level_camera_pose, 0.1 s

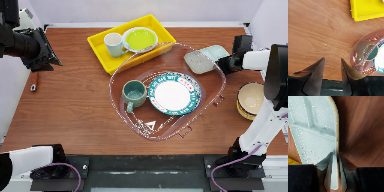R 337 700 562, 10 80 59, 29 54 -79, 11. L -285 459 388, 6 82 57, 91 -28 32, 29. Camera 722, -1 86 51, 100 1 0
R584675390510580559529554421011 L429615347506582557591472532029

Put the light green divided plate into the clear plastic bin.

R583659395510579560529555422000 L429615347506582557591472531028
